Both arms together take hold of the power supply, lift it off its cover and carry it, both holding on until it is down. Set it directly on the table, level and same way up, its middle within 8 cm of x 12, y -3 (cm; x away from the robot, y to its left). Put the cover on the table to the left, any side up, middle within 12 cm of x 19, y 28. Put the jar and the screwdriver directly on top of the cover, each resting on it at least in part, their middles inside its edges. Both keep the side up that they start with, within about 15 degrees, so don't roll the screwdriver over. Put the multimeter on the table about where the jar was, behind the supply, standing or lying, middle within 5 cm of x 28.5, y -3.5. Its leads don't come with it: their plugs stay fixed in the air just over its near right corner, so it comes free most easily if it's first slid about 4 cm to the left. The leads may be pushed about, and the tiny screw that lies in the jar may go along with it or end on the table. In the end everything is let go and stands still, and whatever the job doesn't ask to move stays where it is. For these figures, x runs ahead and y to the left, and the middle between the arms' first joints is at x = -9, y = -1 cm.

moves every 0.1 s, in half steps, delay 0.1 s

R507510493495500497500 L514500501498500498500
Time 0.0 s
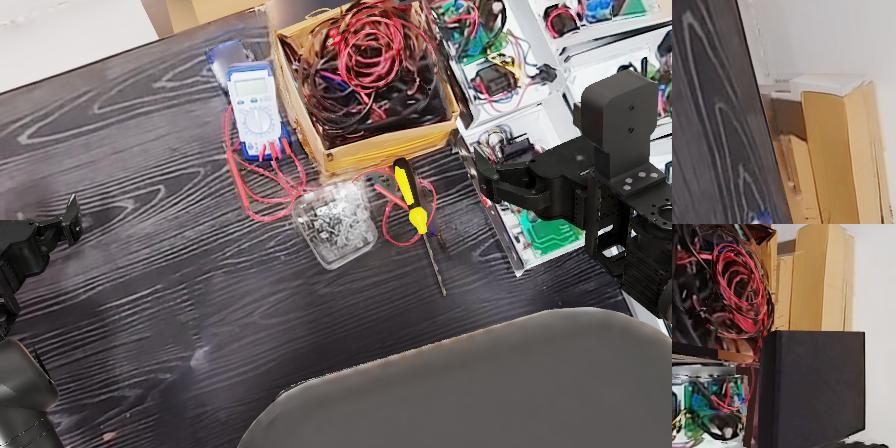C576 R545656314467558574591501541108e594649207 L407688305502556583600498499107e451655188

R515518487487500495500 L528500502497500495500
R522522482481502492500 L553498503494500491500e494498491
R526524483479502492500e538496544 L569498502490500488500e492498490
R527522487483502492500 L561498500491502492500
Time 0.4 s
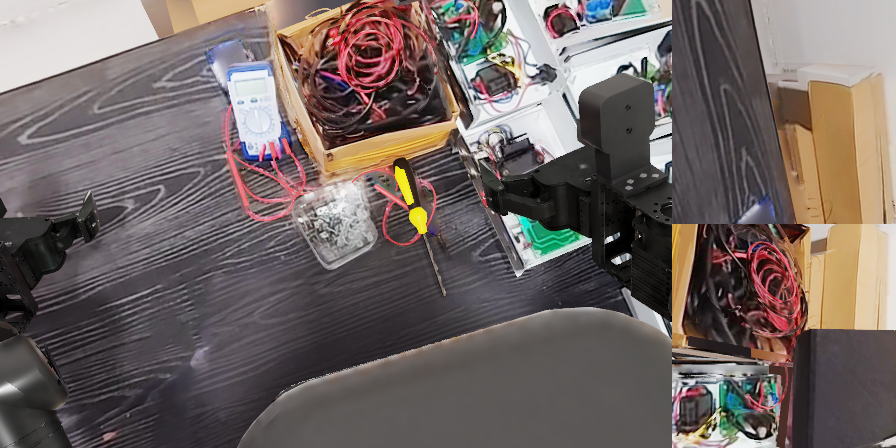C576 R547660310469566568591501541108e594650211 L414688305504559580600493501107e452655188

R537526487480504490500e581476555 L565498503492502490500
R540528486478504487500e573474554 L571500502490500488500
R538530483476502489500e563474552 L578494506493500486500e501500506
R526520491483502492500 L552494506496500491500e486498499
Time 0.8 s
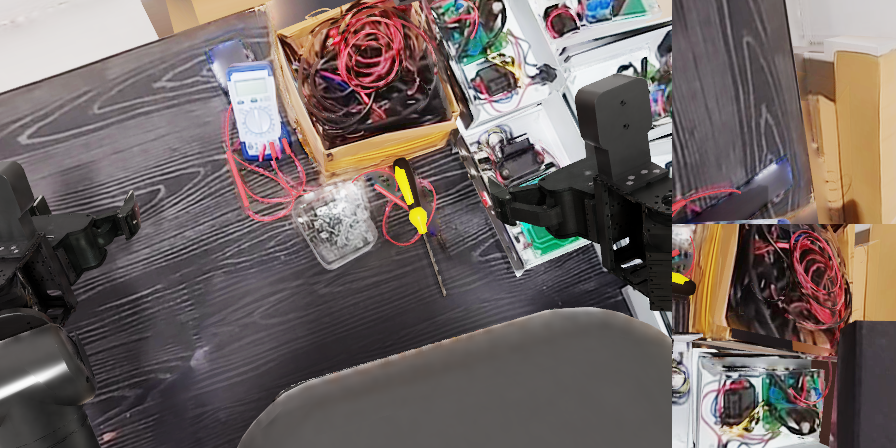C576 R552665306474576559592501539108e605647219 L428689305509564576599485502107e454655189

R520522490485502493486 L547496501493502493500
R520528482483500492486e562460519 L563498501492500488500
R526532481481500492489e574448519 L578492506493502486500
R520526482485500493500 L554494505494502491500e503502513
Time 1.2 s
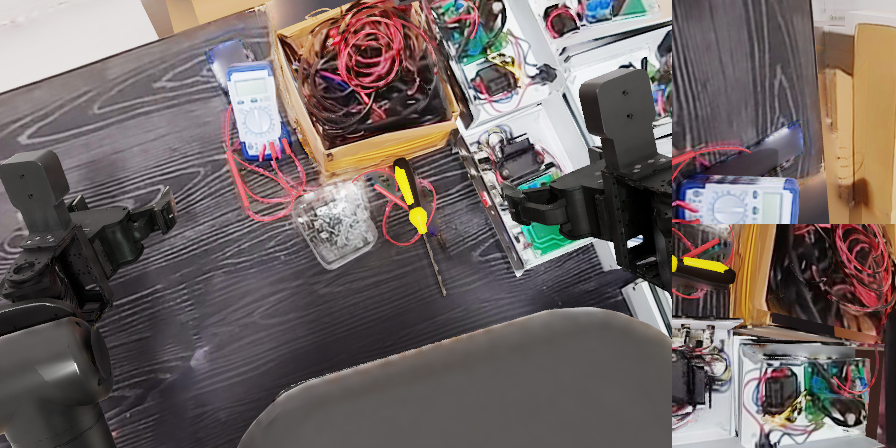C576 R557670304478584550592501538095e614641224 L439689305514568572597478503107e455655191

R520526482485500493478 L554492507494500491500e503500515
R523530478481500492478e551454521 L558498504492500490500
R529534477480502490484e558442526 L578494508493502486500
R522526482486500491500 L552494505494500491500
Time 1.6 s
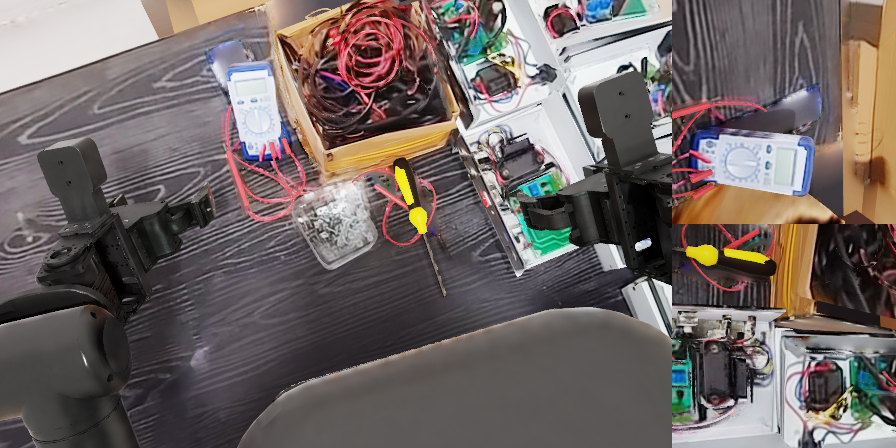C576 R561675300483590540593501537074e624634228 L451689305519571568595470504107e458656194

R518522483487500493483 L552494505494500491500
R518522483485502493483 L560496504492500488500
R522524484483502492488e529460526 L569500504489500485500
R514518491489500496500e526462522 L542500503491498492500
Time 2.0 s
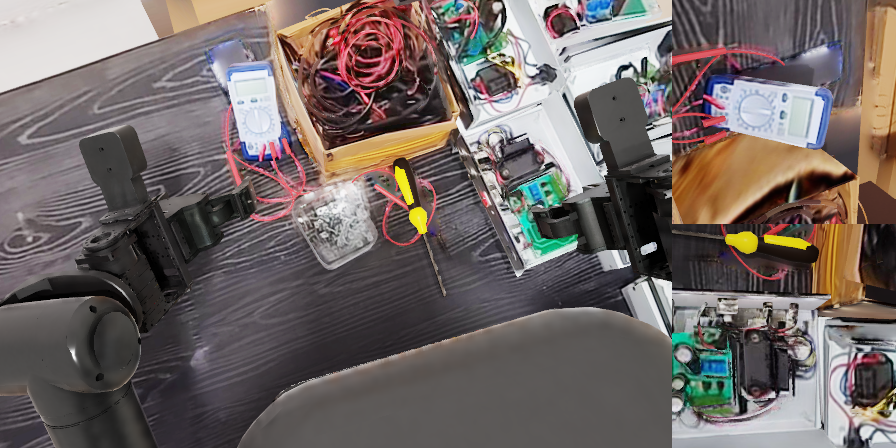C576 R564679296488594530593500537058e629628231 L465688306525573564593462506107e461656198

R512512492495500497493 L542502503493498493490
R506510491495500497493 L563500503492500488490
R508510491493500496495 L573502501490502488492
R507506497 L547502501493500493500
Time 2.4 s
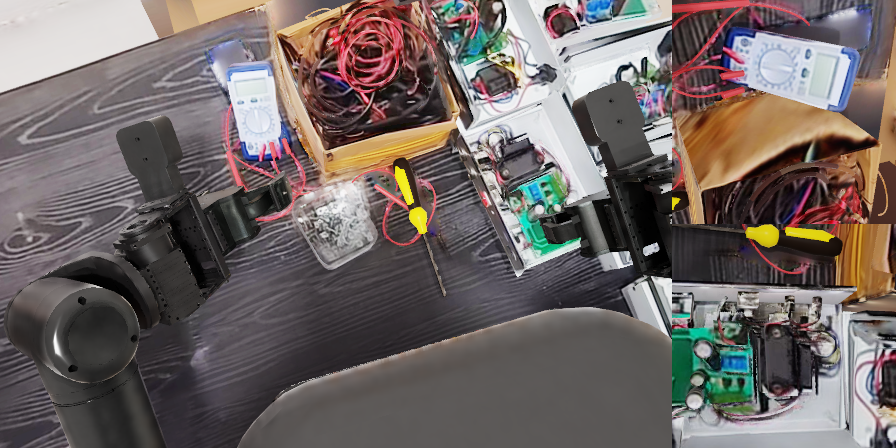C576 R566682295490596525593500537051e632623234 L476687306530574560589456509099e460656200

R504502501e511482508 L549502502493500493488
Re513480509 L563500503492500488489e494500509
L577500501491502486491
L549504500493502493500
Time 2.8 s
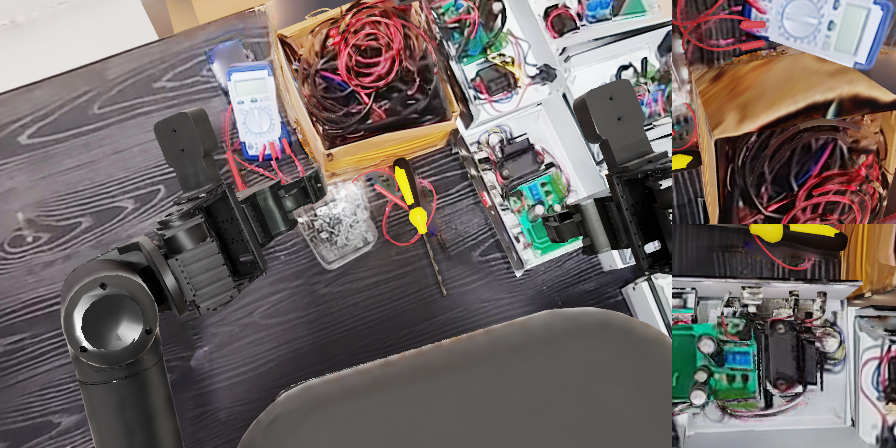C576 R567682295491597524593500537050e633621236 L488687307535575556586450512088e460656202

L555500503493500493488e496500511
L565500503490498490488e493498513
L578502500488502487491
L551502500493502493500
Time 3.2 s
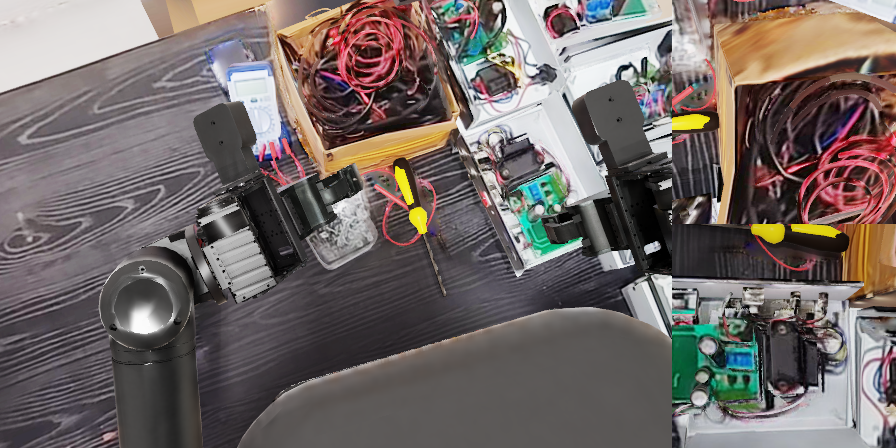C576 R567682295491597524593500537050e634620236 L500687307540576551582445516077e460655204

Re507486506 L553498503494502491487e498498512
Re509486506 L565498501492500488487e492498517
L576502499490500488491
L553502499493502493500
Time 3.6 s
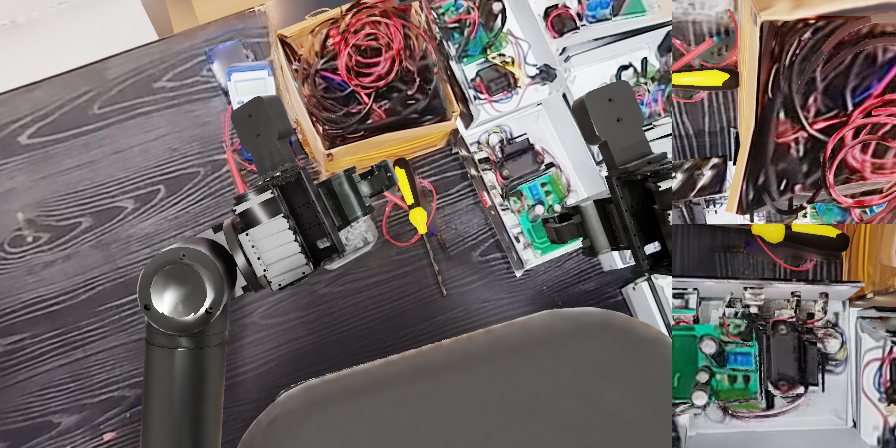C576 R567682295491597524593500537050e634619236 L512687307546575548577440520065e461655207

L553500501494502491489e496498520
L556498503492500490489e491496523
L557502499491502492492
L545500499493502493500
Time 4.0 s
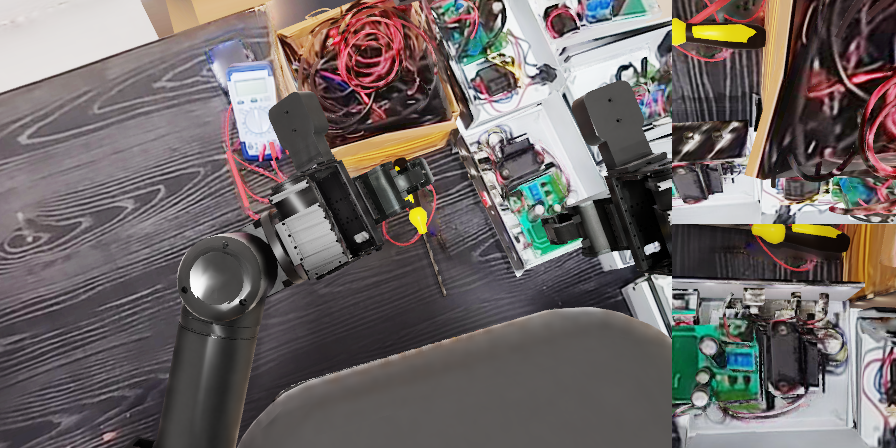C576 R567682294491597524593500537050e634619236 L523687307551574543573436523055e461655210

L537500499495500493493
L528500502497500495493e484496517
L526500501496500497495e478496518
Re505490503 L518502502498500500500
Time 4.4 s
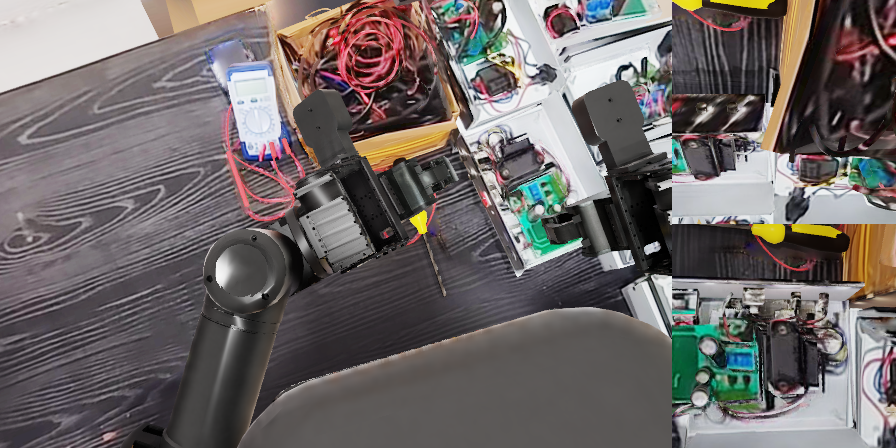C576 R567682294491597524593500537050e635619236 L530687308555573541570433525049e462654212

Re505490505 L516500499498502498500
L515500499
L510500500e470494516
L512500500498500498500e463494521
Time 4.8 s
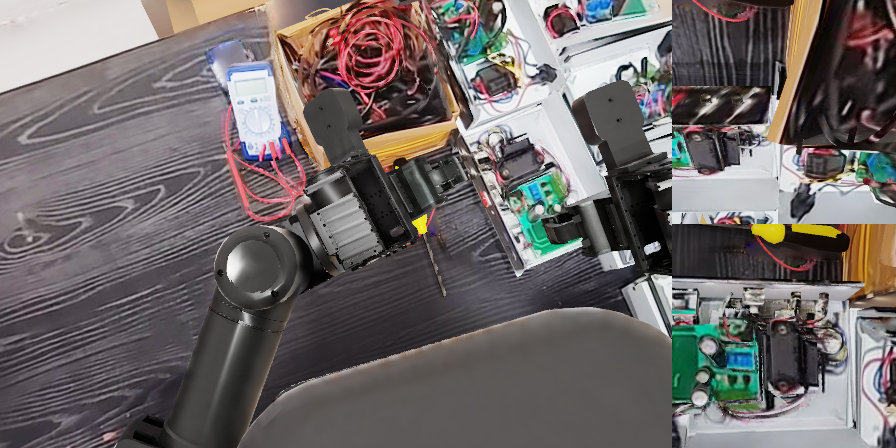C576 R567682294491597524593500537050e635618237 L533687308556573540569432526048e460654214

L510502500
L513498498
L506500501e485496511
Le483496511
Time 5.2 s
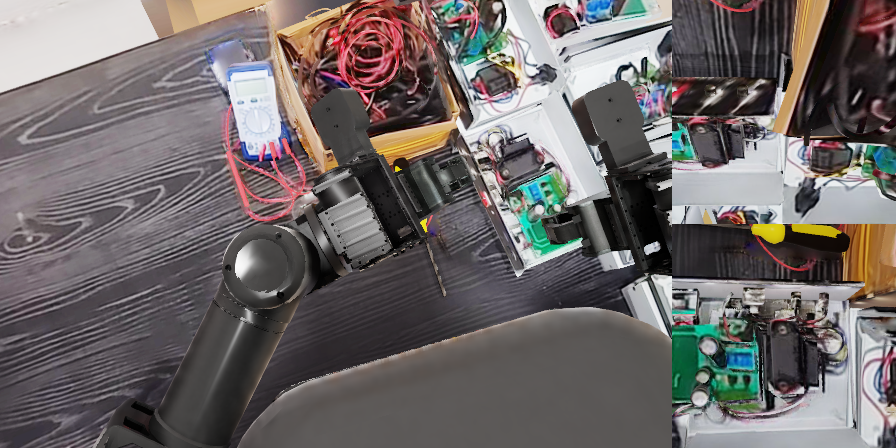C576 R567682294491597524593500537050e635618237 L535687307557572539568432526048e456653217

hold
hold
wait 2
R487512502501500496493
R473522503503500495493
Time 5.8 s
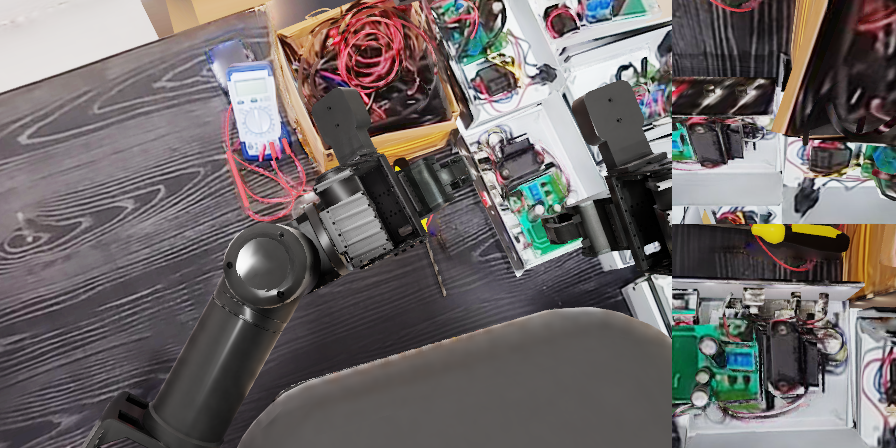C576 R567683294491597524593499537049e634619237 L535687308556573539569432526048e455652218

R454534505504498493482 L504510509499496504493e484492519
R443540507504498489486 L509520516500494510493e488490528
R450534506504498491490 L511518515504498511494
R458534508503498495491e468526528 L520528524505494515491
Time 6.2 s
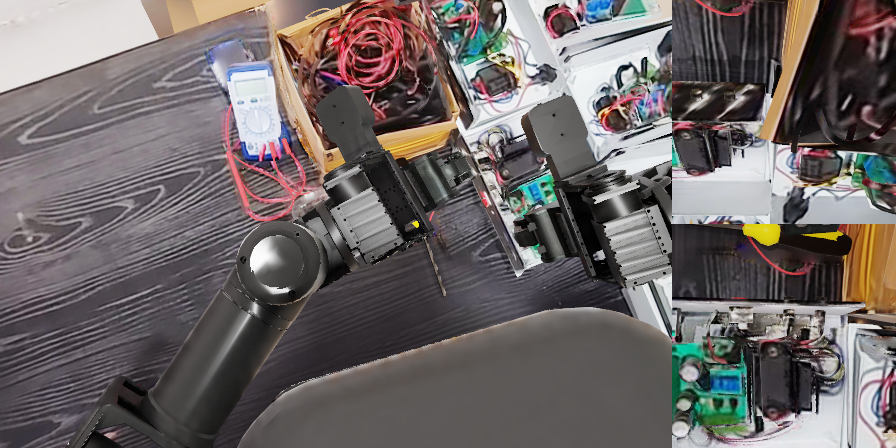C576 R559689295498596527592491538032e628627241 L536689310552574541570435528042e454651221

R465540511503500495492e470522529 L525544538504488519492
R476530507501500496495 L524532523502494513494e517486538
R488532510 L519530516e498484540
R501540516 L515536526
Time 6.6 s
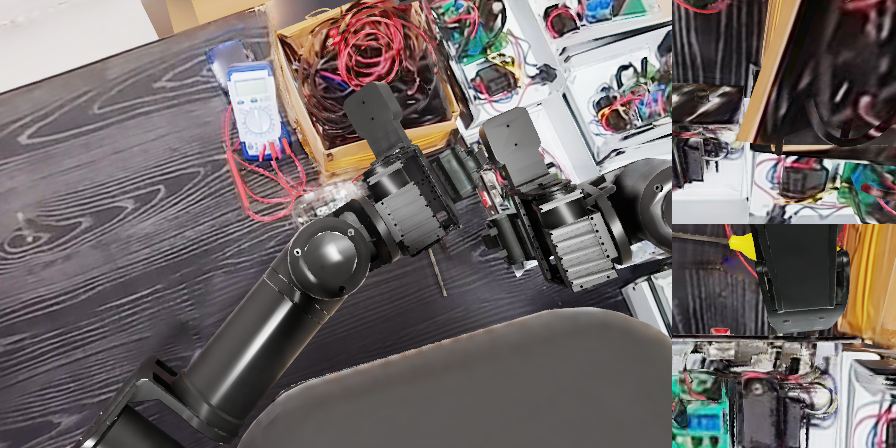C576 R553696297501596528592488538024e622631245 L540696315543578546574441531034e459650226

R501546515 L522540523
R502544513 L520538520
R500526508e496500509 L510524512e500484529
R499520506500500498492e498498510 L508516510500500502491
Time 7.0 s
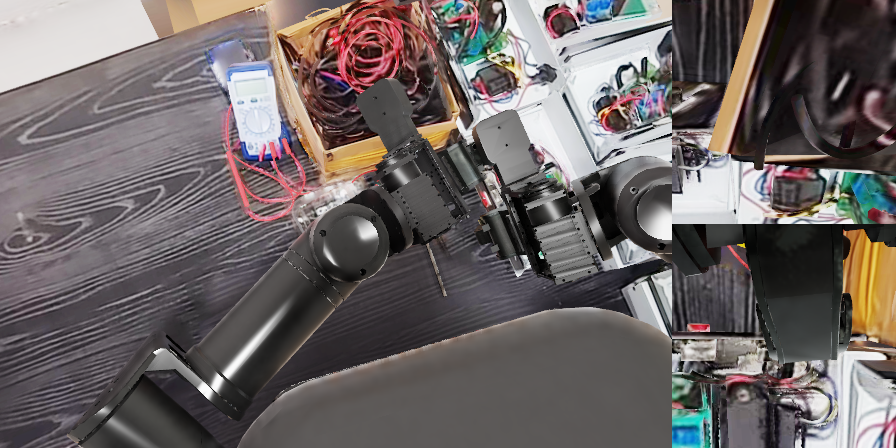C576 R553704299501596528592488537024e620634245 L543703320543578545575441531034e461647233

R500522510500500498492 L510518512502500502491
R501516504500500500478 L507514507502500502468
R500506502500500500482 L504504503502502502472
R500500500500500500491 L502500500500500500483
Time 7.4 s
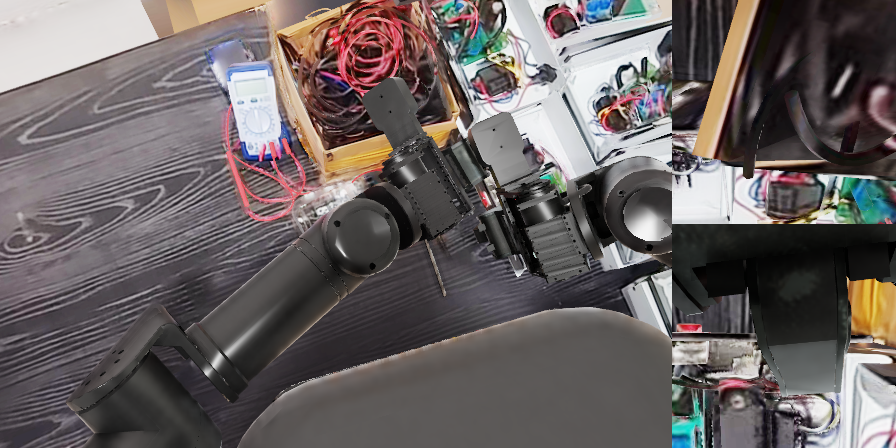C576 R553708300501596529592487538007e619634246 L545706321542578546575441530015e461644237

R498500500 L500502498500500500488
L500502498500500500487
L500502498500500500487
R497488495 L499488496
R495474493 L498476491
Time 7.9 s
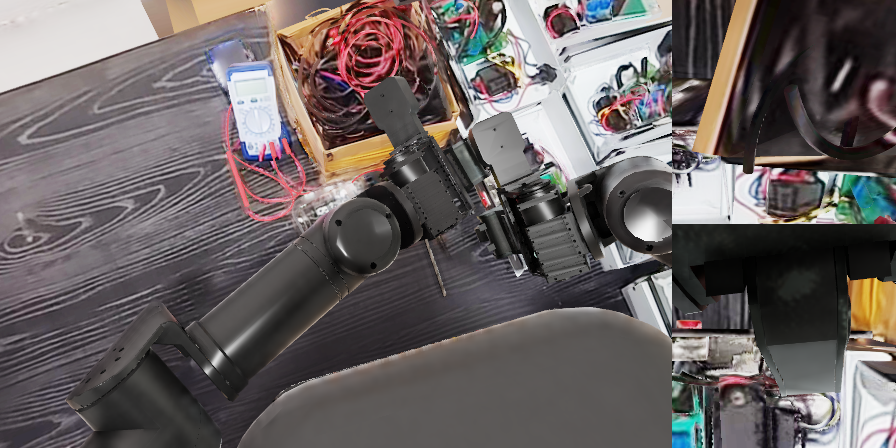C576 R553708300501596529592487538004e620633246 L545705321542578546575442530013e460644238

R497466495 L497468493
R498466500 L498466498e478494508
R498478502 L500478500e483492511
R499488506 L501488504
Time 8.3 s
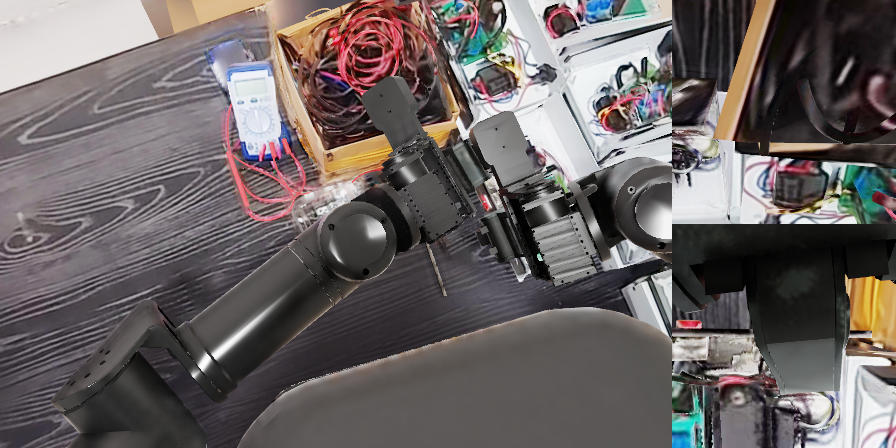C576 R552703298501596528592488538004e620633246 L544701319542579545575442531013e457644237

R501494506 L501492504
R501494506 L501494504
R501494506 L501494504
R501496504 L501494504
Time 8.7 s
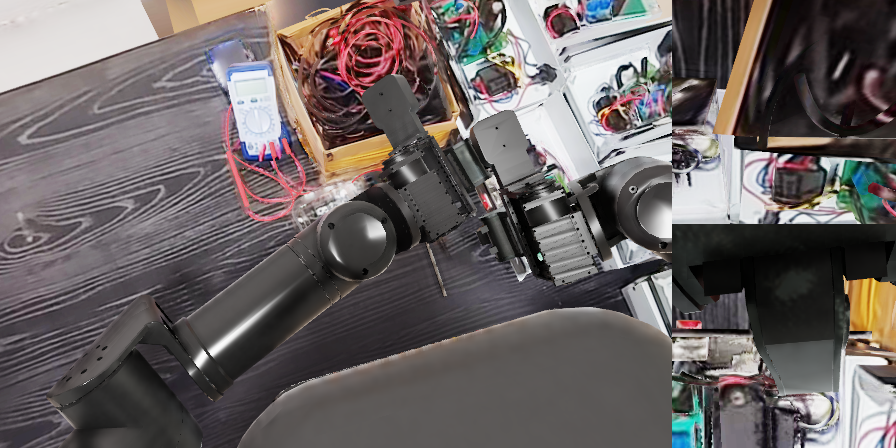C576 R552702298501596528592488538004e621632246 L544701319542579545575442531013e457643238

R499496504 L502496502
hold
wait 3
R492500490 L492500490
R484502480 L484500480
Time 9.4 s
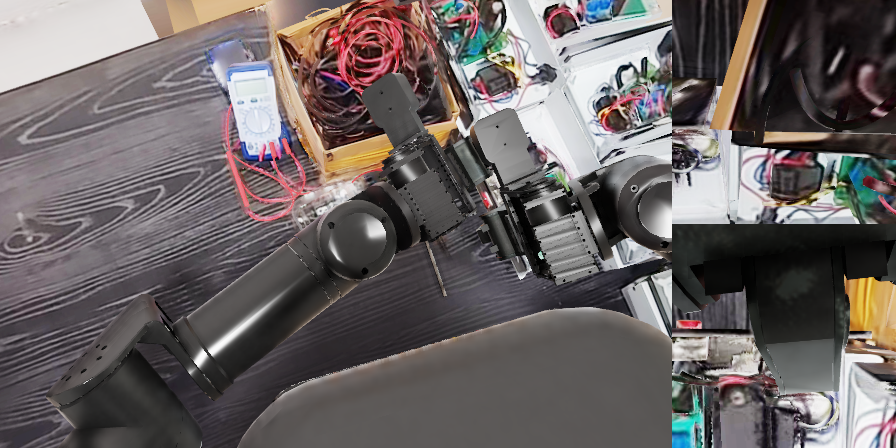C576 R552702299501596529592487538004e620633246 L544700320542578546575441530013e456644237

R468506459 L470506459
R458508445 L458508445
R463508450 L463508450
R463508450 L464508448
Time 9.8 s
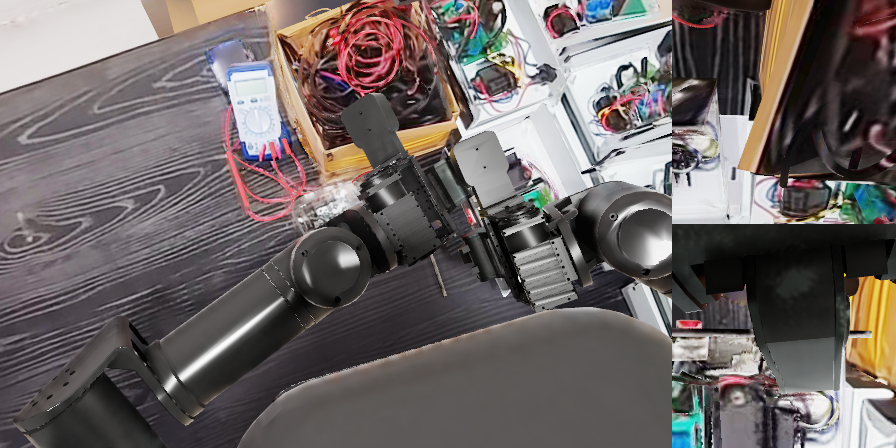C576 R546702292501596529592487537004e618636243 L538700313542578547575441530013e448646232

R458508445e482518486 L458508445
R454510436e480520486 L454510436
R470506457 L470508455
R470506457 L468508455498498500490
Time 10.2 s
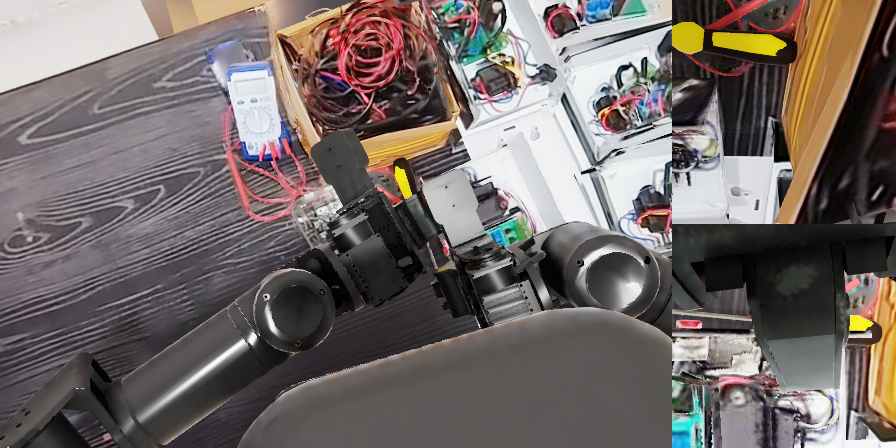C576 R538703282501596529592488537004e614640240 L530701303542578547575441530013e439647223

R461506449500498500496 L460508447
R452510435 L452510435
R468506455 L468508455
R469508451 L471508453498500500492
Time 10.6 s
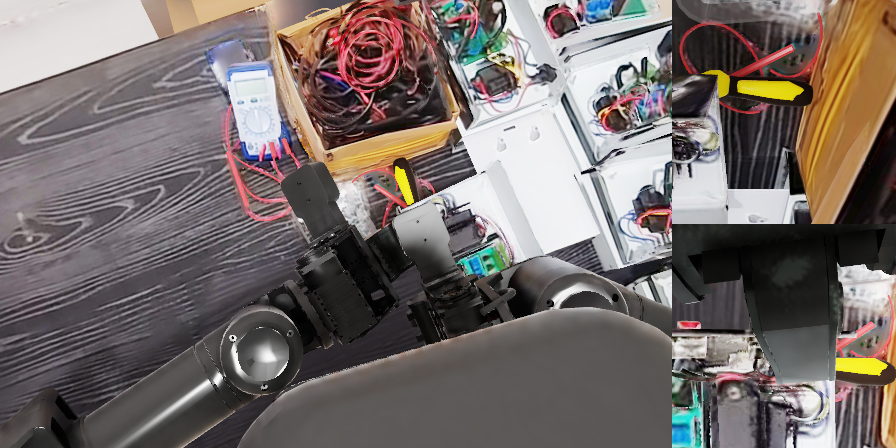C576 R530703273501595530592488538002e609643238 L522701294542578547575441531004e430647215

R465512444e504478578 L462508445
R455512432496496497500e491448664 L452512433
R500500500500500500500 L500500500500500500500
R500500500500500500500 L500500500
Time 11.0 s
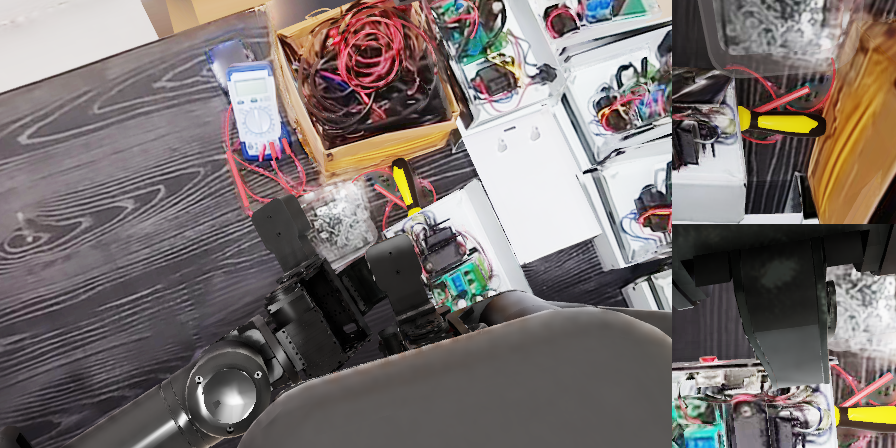C576 R522703265497596528593492537000e608641249 L515702286542577547574441531000e424645208

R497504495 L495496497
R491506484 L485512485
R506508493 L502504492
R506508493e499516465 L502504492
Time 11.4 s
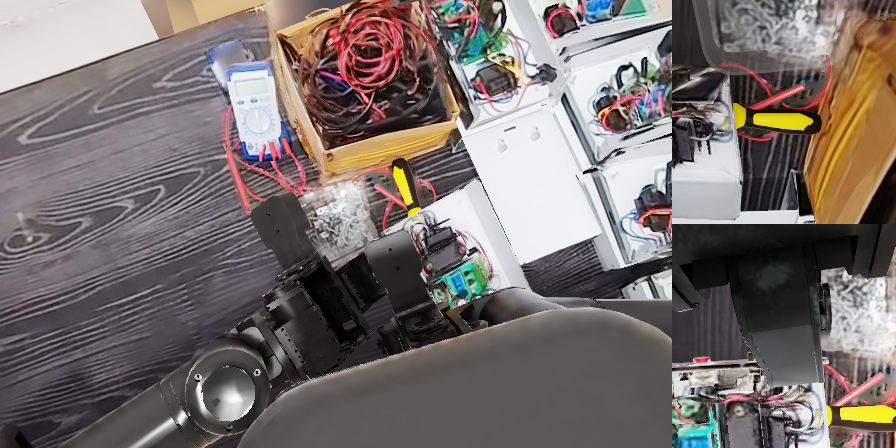C576 R521702266496596529593493537000e608639252 L515701287542577548574440530000e424645208

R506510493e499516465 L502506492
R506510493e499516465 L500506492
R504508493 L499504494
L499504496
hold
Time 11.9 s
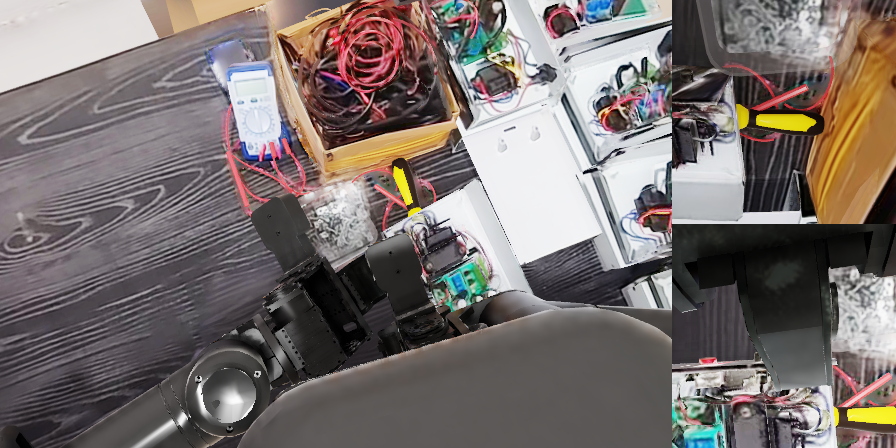C576 R522703265497596528593492537000e608641249 L515701287542577548574440531000e424645208

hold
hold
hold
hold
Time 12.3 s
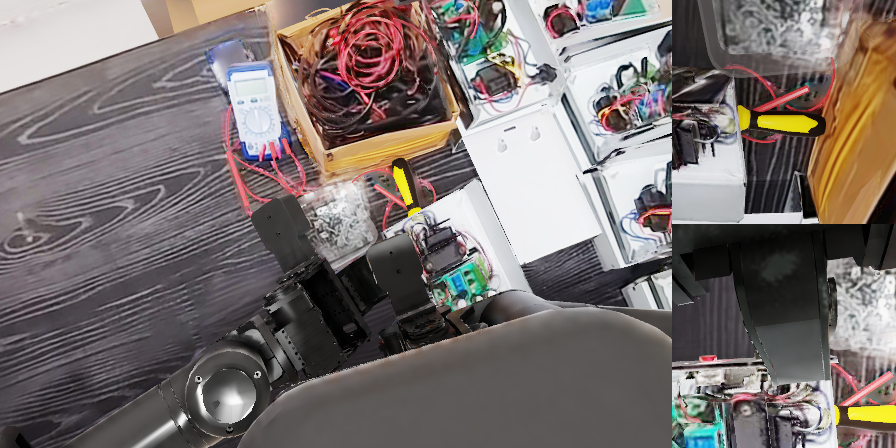C576 R522703265497596528593492537000e608641249 L515702286542577548574440531000e424645208

hold
hold
R512498502500500500514
R525496505500498500507
R549494508498498502508
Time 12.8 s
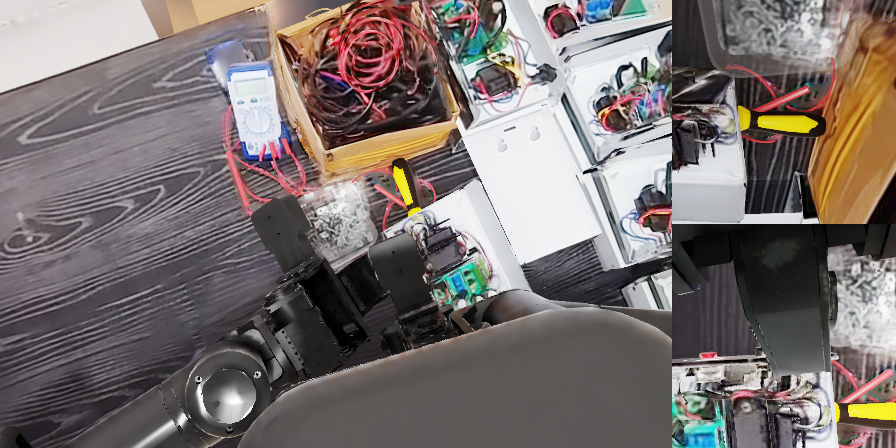C576 R523703265497596528593492537001e609641248 L515702286542577548574441531000e423645208

R567492512
R557492512500498500500
R553492511500498502511 L505500495497500505514
R561490510498498502510 L509498487496500511509
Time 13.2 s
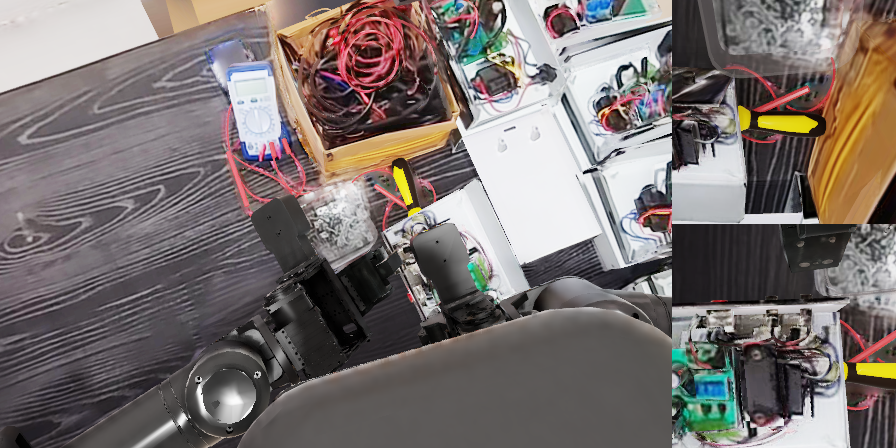C576 R534702268496596527592493538011e620631249 L515702286541578547575442531001e424645208

R574490515498498500507 L517492487496500511507
R571490514500498502511 L517490485493500515513
R567492514500498502510 L517490485492500519513
R555492509498498500507 L519488488495500515510
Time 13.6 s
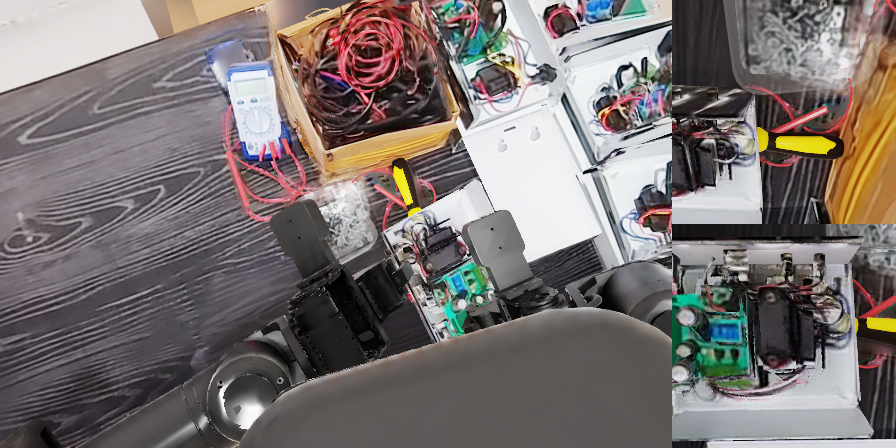C576 R548700270494596526591495540024e631619249 L516702282532585542581453535014e428647210

R541492508 L516490491498500510500
R531494506500498500506 L514492491496500511514
R526496503500498502506 L512492490495500513513
R524496505 L514492493498500512510
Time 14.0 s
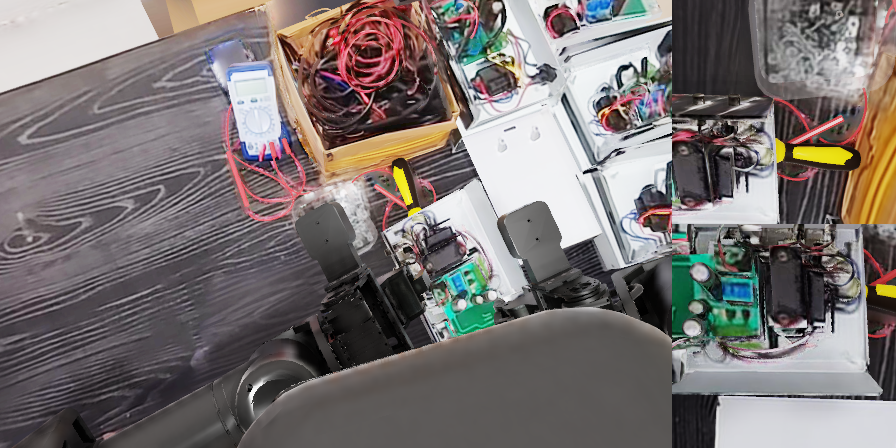C576 R556700272493597525591496541031e636609249 L519701278523590538585463537027e432648212

R520496504 L509496494498500510500
R516496503 L509496496497500505500
R512496500 L506496499497500505500
R512496502 L505496497498500508506
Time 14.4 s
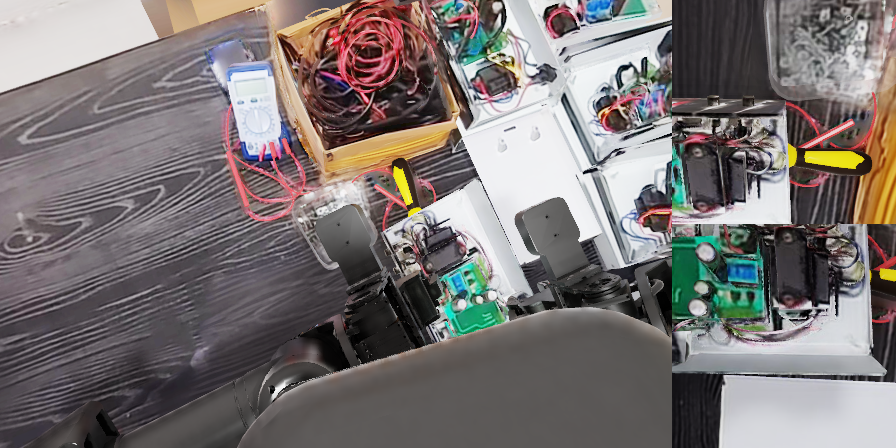C576 R560699272493597525591496542033e638604249 L521701276517592536587469538033e436649214

R512496502 L507496495498500508506
R512496502 L509496494496500507500
R506498501 L506496499
L503496505
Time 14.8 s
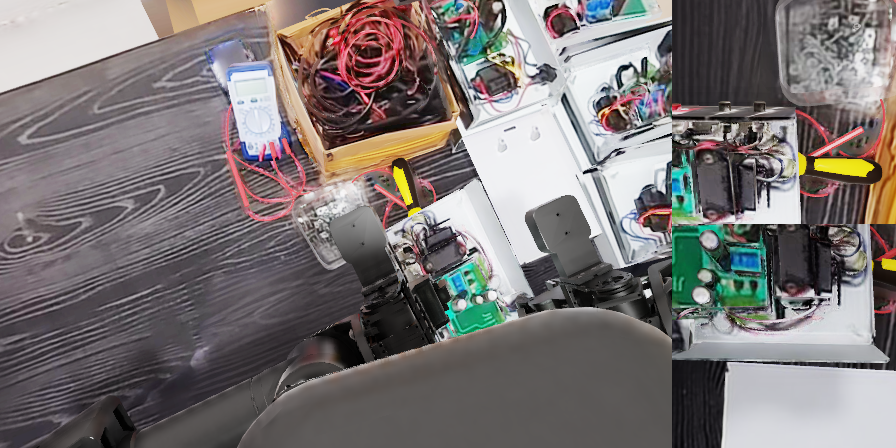C576 R562699273493597525591496542033e639602249 L522701274512594533589475538038e439650215

L499498506
L499498504
L499498504
L499498504
L499498504
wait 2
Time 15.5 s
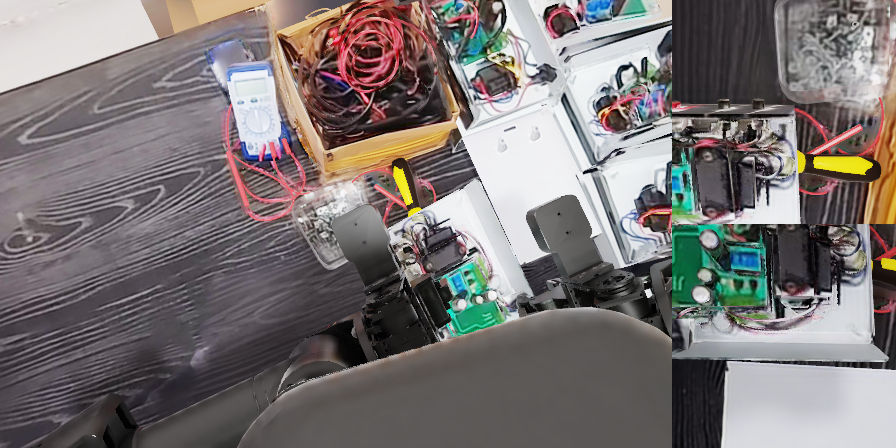C576 R562699273493597525591496542033e639602249 L522700275512594533589475538039e440650216

hold
R504514509498498502500 L503510507496498507496
R509530518497498504500 L506520511493496515500
R516548532499500504494 L509530514494498511500
R516560534497500504494 L505538515497498505500
R513546525 L500532510
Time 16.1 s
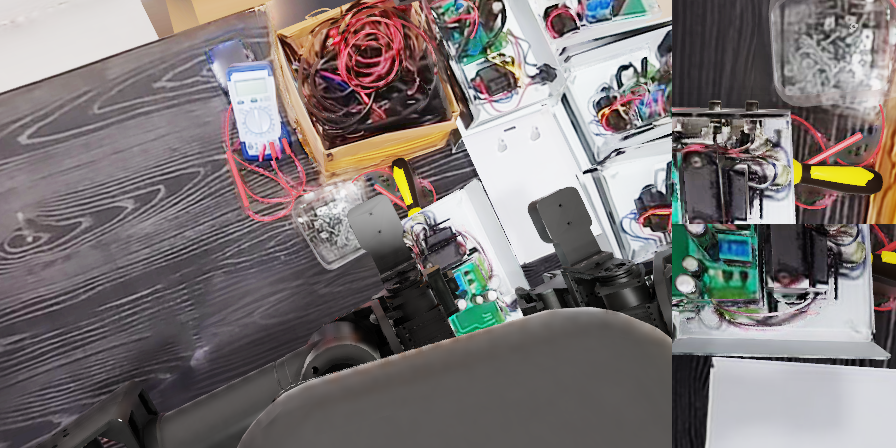C576 R563705277489597523590500543031e638603249 L523705277505595530590483541036e445651219

R505542517 L502530509
R498546512 L502534509e505496515
R496550507 L500538510500502502495e505496515
R496548507 L500536510500502502495
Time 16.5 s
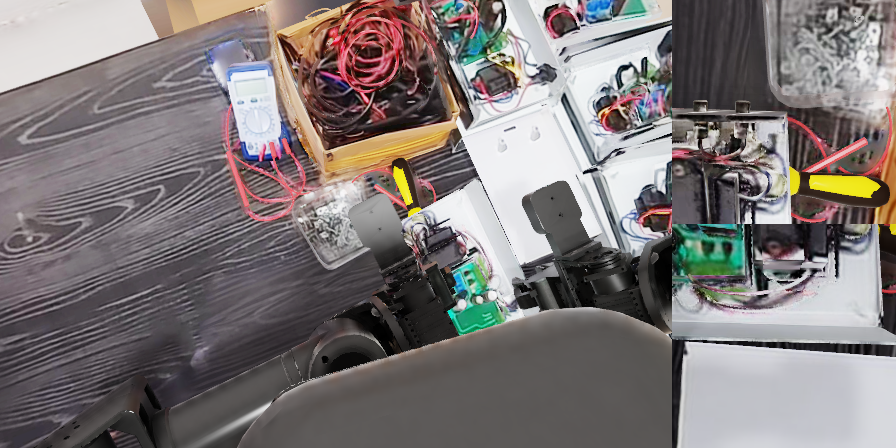C576 R564715281489597523590500543028e636609250 L523712279504595530589483541035e446650220

R496540507498500500491 L502530509500500500491
R497534505498500500491 L501526506500500500493
R497518504500500500474 L502514502500500500470
R500508500500500500479 L500506498500500502473
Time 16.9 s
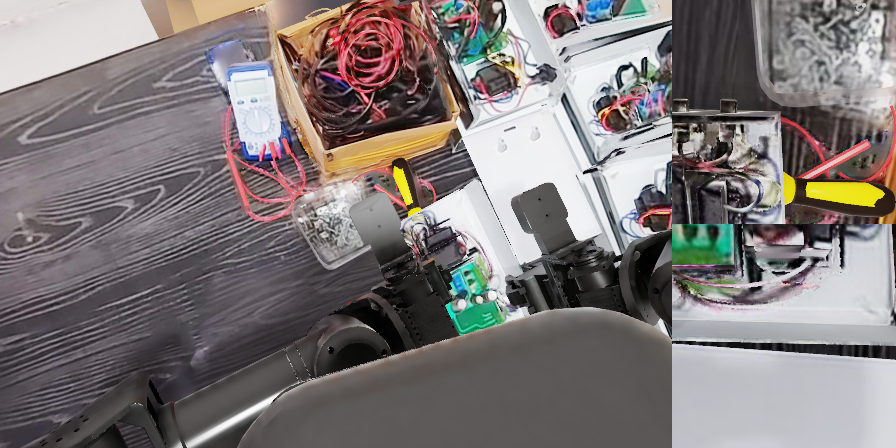C576 R563722282489597522590501543016e633614250 L523717281504595530590484541022e448650221

R500502500500500500489 L502500498500500500483
R502502498500500498493 L502500498498500500495
R502502498500500498493 L502500498498500500495
R502502498500500500493 L502500498500500498495
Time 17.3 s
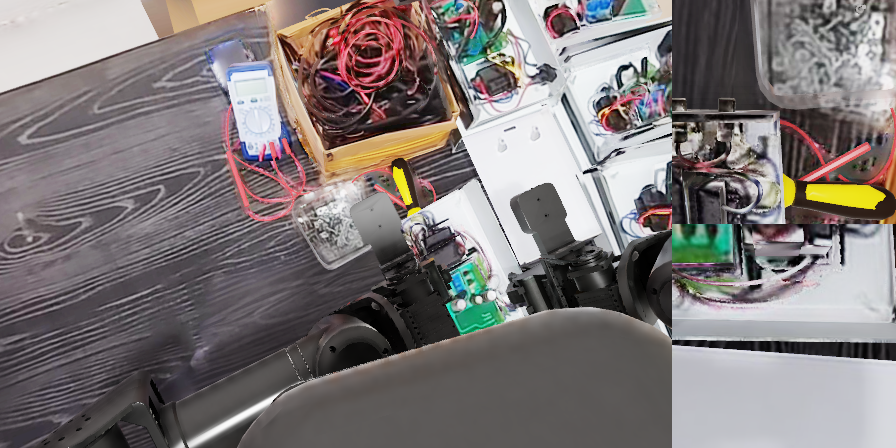C576 R563722282489597522590501543007e633615250 L523717281503595530590484541005e448650222

R500486498496500497493 L502486500496502497495
R500468500493500494493 L502470500493500494495
R499444506491500494494 L500446508491500494495
R500428512489500494494 L499430514491500492496e478484528
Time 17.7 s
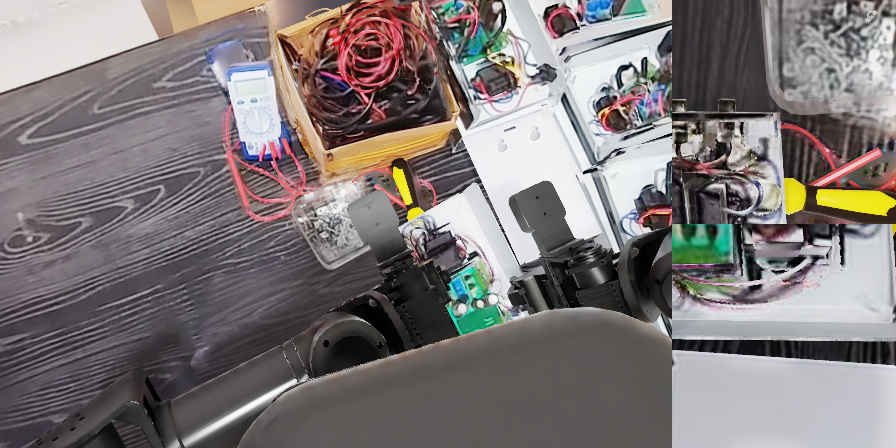C576 R563718280491598517591501542007e633613251 L523715280505597524590485542005e447650222

R499438514493500494494 L501438515493500493496e479484531
R497454514497500495494e501494506 L501452515497500493496
R500478508e500502500 L502472509
R501492506 L503484507
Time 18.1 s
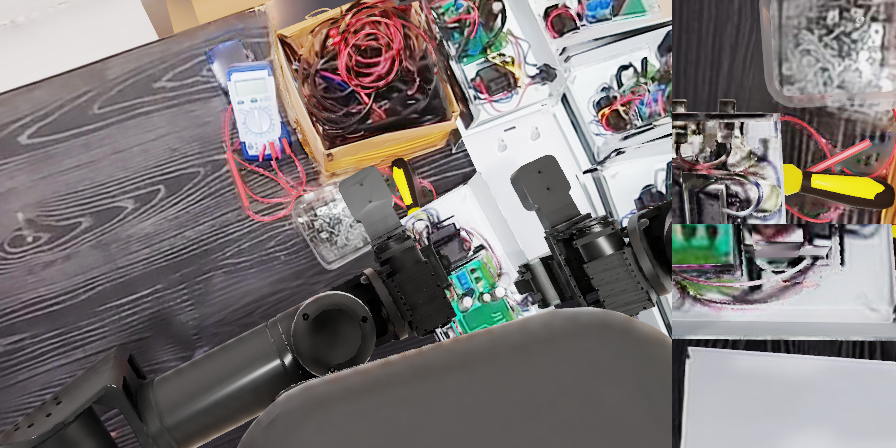C576 R563707281494599512591500542006e634610253 L522706281508598519589484543005e444648226

L503490505
L503490505
L505490505
R504500503 L505492505
L505492503
L505494503
L504494503
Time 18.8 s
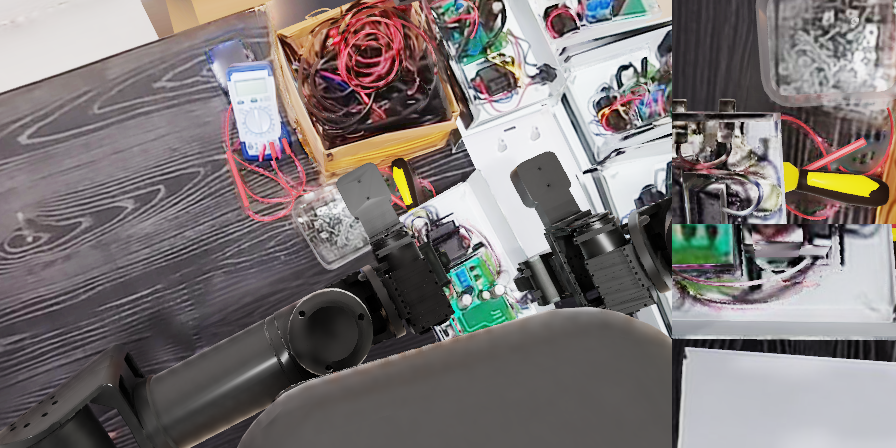C576 R562707282494599512591500542006e634610253 L522705281509598519589484543005e443647226

L504496501
hold
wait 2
R490502488 L492500490
R480502476500502500494 L482500480500502500495
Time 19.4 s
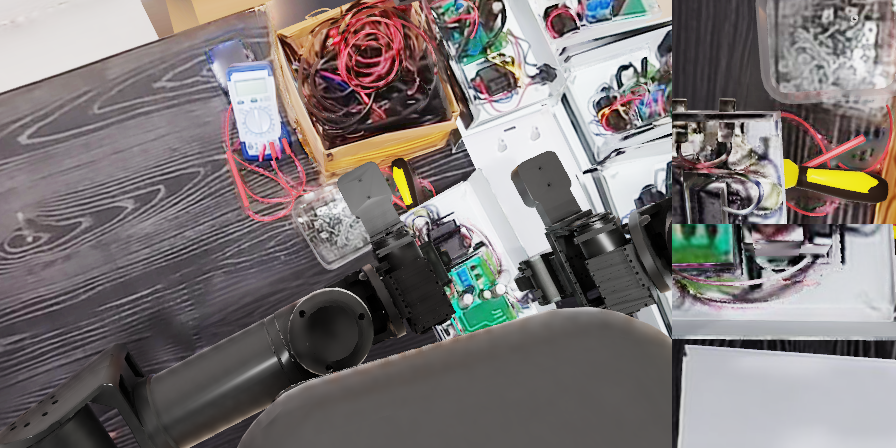C576 R563707282495599512591500542007e634610253 L522705281509598519589483543005e444647226

R463504454498504500493 L463506462500504502495
R453504439498506500493 L453508450498506502495
R457506440 L457510450498506502495e445486479
R457506442498504502493 L457510450498506500495e445484481
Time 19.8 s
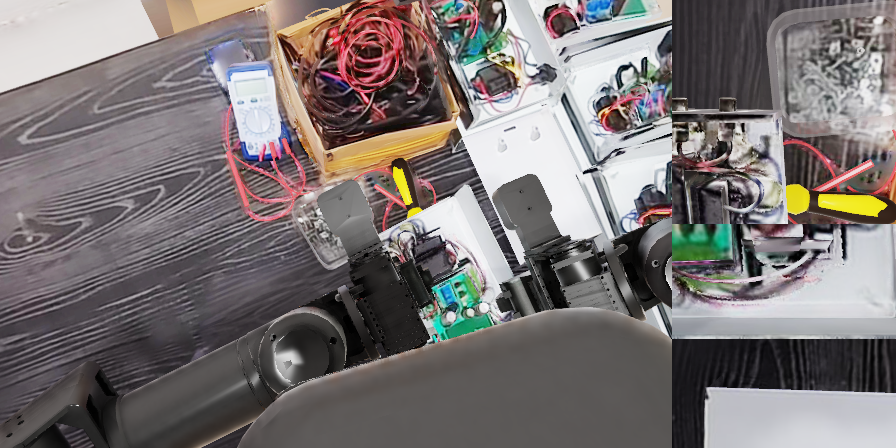C576 R557707276496599513592498539007e633615251 L517704276510598520590483540005e437647222

R453504441 L453508452500506502495
R448504434498504502493 L450506447500506502495
R448504432498506502493 L450510443498506502495
R449506430497506504493 L450512443498506502495
